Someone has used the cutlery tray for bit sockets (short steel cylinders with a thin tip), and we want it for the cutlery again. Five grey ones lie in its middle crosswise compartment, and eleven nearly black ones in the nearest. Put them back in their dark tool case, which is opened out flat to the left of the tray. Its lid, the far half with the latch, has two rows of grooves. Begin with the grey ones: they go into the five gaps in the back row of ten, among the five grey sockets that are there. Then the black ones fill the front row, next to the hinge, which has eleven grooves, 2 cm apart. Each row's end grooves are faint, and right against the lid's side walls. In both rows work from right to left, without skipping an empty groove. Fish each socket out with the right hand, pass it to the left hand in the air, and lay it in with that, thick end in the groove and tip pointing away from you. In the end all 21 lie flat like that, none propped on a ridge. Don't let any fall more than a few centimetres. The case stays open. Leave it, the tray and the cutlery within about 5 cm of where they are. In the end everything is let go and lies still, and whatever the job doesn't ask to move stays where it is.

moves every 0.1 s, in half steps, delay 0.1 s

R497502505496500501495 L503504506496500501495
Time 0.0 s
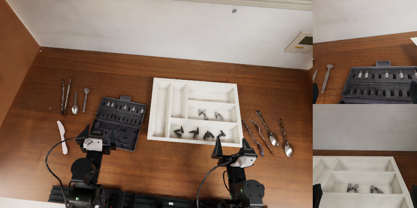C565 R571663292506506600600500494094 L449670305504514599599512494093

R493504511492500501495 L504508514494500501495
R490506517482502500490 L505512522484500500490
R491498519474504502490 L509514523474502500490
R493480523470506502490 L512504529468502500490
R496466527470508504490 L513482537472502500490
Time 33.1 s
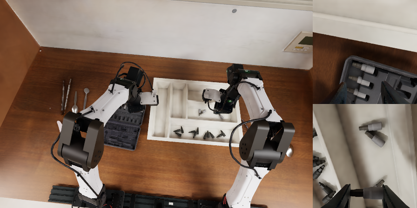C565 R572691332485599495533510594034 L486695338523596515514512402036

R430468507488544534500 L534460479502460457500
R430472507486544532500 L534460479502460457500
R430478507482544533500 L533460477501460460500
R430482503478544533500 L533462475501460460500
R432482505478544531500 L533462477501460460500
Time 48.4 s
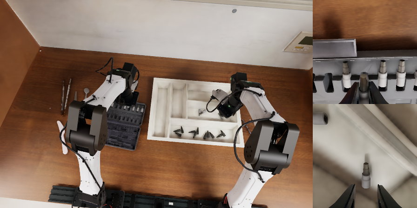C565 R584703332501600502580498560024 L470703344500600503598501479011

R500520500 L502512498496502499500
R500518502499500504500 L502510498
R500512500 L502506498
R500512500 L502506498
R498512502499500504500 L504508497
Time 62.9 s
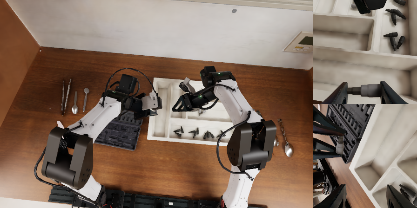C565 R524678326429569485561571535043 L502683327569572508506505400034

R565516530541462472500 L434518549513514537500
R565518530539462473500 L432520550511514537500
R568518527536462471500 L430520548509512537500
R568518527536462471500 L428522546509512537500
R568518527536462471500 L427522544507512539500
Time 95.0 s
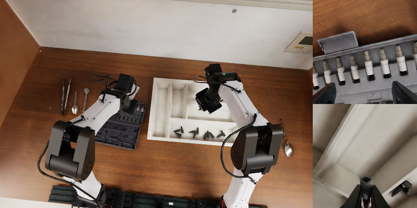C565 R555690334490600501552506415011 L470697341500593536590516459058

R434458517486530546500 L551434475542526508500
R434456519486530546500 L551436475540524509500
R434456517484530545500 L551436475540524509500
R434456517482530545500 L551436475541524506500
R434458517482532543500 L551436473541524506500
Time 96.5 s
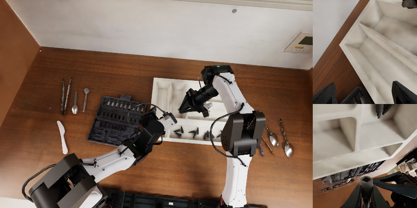C565 R529683327431567471506465406011 L506681325525545586556566449058

R449462511481520527500 L528476486521514509500
R451468509483518524500 L531478488519514505500
R454474506485514522500 L527484488513510506500
R456478504487512520500 L525482491511508505500
R460480505491510519500 L525478493510506501500
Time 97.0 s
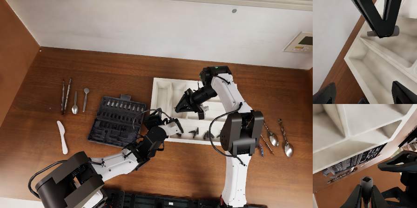C565 R524681327423557472500455411011 L511680323530536588548574453058

R462482505490508517500 L523478493508506499500
R467480507494506515500 L518478496506504499500
R465482507496506515500 L520478499506504497500
R464486505498504512500 L523476503505502495500
R462484503498504512500 L525474503503502495500
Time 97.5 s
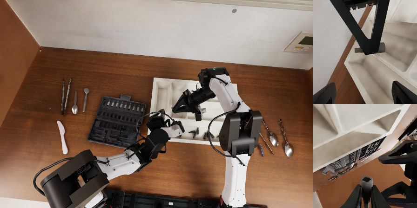C565 R521681327420552472498450413011 L513681322531534588544577454058

R466480505500504512500 L523468505505502493500
R473476506501502510500 L523462507505502491500
R477472507503502510500 L521460507505502491500
R477470509506502511500 L521458507507502489500
R479472509506502511500 L521458507507502489500
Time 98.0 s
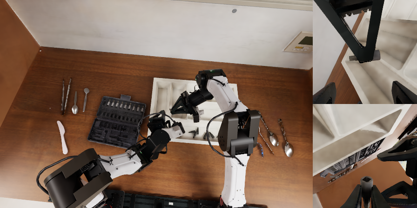C565 R519682326419551471498448414011 L513683322531536588543577454058

R479472509506502511500 L521458507507502489500
R481474507505502509500 L519462505505502491500
R487476508505502505500 L510472503503502494500
R493480507 L504480499
R499482506 L502486500
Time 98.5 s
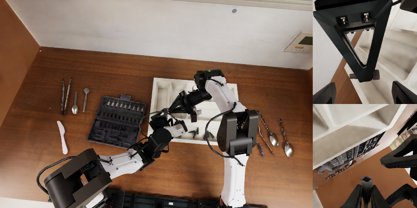C565 R517681326417548472499448415011 L516679323532533589545577455058

R501484506 L502490500
R501486506 L502496500
R501488504
R500490502
R502496500
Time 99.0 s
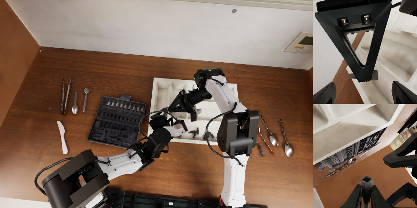C565 R516679327417548473499449414011 L516678323533532589546577456058

hold
hold
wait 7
L499500508500498500500
L500500514502496498500
L501504520
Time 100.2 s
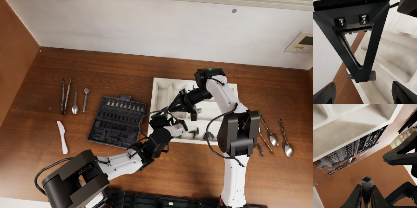C565 R516679327417548473499450413011 L516677323533531589546577456058

L501512520
L499520520498496500500
L496524519
L498524518
L498524518
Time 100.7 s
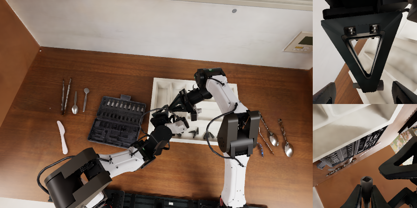C565 R517679327417548473499450413011 L518675325533529590549576457058

L500524516
L498524514
L498524512
L495522511
L495522509
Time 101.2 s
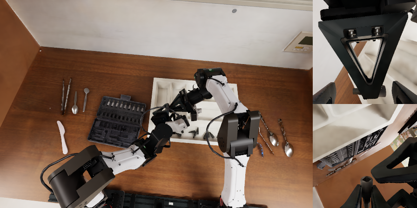C565 R517679327417549473499450413011 L518676327533529590549576457058

L495522509
L495522509
L495522509
L495518505
L496510503
L498504500
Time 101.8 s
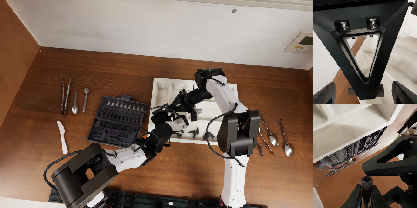C565 R517679327417548473499450414011 L518678328532531590549576457058

hold
hold
L500502500500500502495
L500502500500500502495
L500502500500500502490
L500500500500500502490
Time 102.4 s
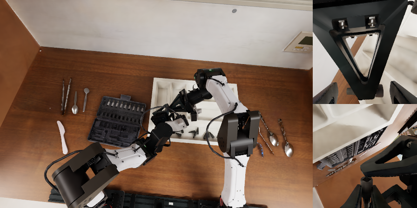C565 R517679327417548473499450414011 L518679328532531590548576457052

L500500500500500502490
L500500500500500500490
L500500500500500500490
L500500500500500500490
L500498500500500500490
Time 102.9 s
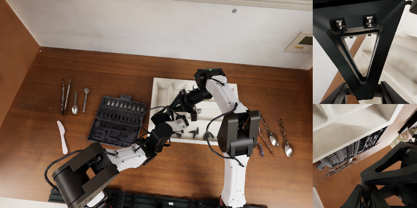C565 R517679327417548473499450414011 L518679328532531589548576456034

L498498500500500500490
L500498500500500500495
L500498500500500500495
L500498500500500500495
L500498500500500500505
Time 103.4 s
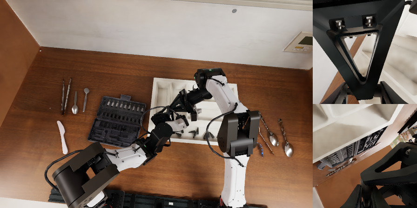C565 R517679327417548473499450414011 L518679328532531589548576456033

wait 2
R500500500500500500514
R500500500500500500510
R500500500500500500505
hold
L500496500
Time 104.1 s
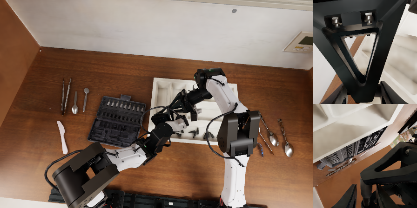C565 R517679327417548473499450414021 L518679328532531589547576456033

hold
L500496500
R511494505 L488500502
R521488507 L474506502
R539488507512494496500 L452512504493504505500
R555494507523492493500 L428522508484506512500
R571508500530486482524 L403534515473506524500
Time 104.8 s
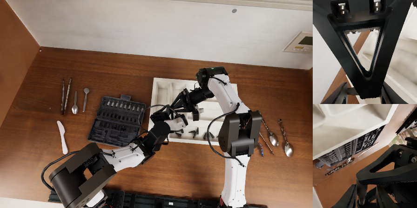C565 R519677326417549472500451413022 L515678329534533588547575454033

R576508494533482475524 L413532512469514522500
R555504488525484478511 L454516500480518513500
R558510484523482475500 L464504505481520509500
R566518481522478469500 L457506508476522513500
R559516486519482473500 L465496513483518508500
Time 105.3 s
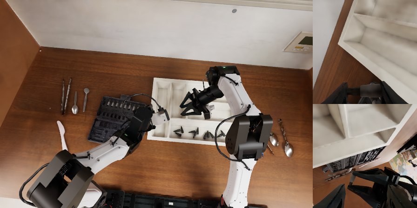C565 R531678325427563474503465406045 L496686332528557578534570437033

R567516485518480471500 L468486518485522506500
R572518482520478469500 L460494516479524511500
R561516486517482474500 L466494515485520508500
R565516487521480473500 L466494519485522510500
R569520485524478470500 L458506516476524515500
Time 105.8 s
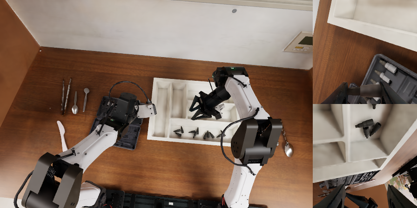C565 R541681322441577474509475404045 L484686336527571565523561424034

R557516488521482475500 L464510517482518513500
R563514487521482473500 L462516519482520513500
R569518485524480470500 L452526517472522516500
R559516486519484475500 L460522518478518513500
R565514485519482473500 L459520524480520513500
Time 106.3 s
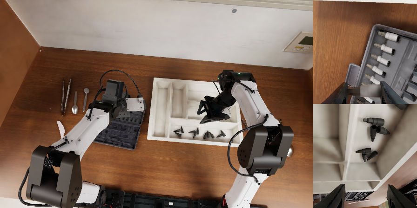C565 R551684318455587481517487402045 L472687340522584549511548413034

R569520485522480471500 L452524519474522516500
R559518486517482474500 L458522520480518513500
R562516483518482471500 L452526521480518515500
R569520487522478469500 L446528519474520516500
R559516486517482474500 L454526520480516513500
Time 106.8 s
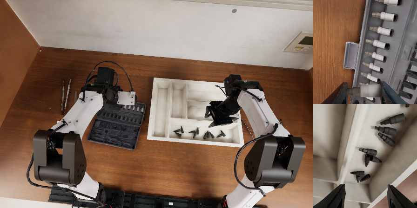C565 R560687315470595490526498403045 L461689343516593532499532405034

R565516485518482471500 L447530523478518515500
R567522485522480469500 L442532518472518520500
R558516484515484474500 L450532519478516517500
R556516484513484474500 L448536517480514517500
R555518490515484474500 L453534512480514517500
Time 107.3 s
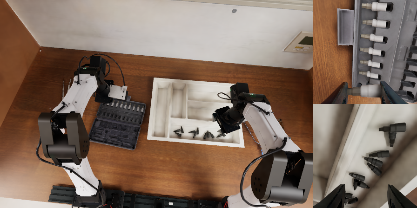C565 R570690312485599502536507407045 L450691348509598516489517402034

R551518487511486476500 L457532514482512515500
R547516488507488481500 L463536509484510512500
R541514490506490485500 L469534506487508508500
R535514491504492487500 L472534504489506506500
R529512494504494487500 L476532501489504506500
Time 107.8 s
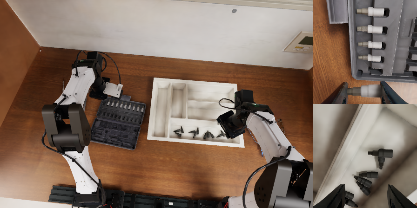C565 R577694310494599509544511411045 L442693351502600508482508402034

R526510496505494489500 L482532500490504503500
R526510496503496492500 L486534498490504503500
R524512497501498492500 L488536498492502501500
R522516499499500494500 L488538498492502501500
R520514499 L490534497492502501500
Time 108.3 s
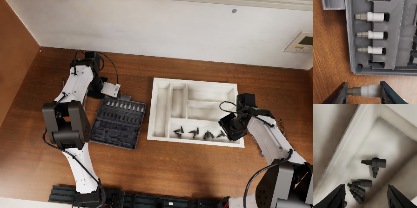C565 R580696309496599512547512412045 L439695352500600506481506402034

R518510500 L493532495492502501500
R514510498 L497526496494500501500
R512508498 L499526496
R512508500 L499526494494500499500
R512508500 L499526494494500499500
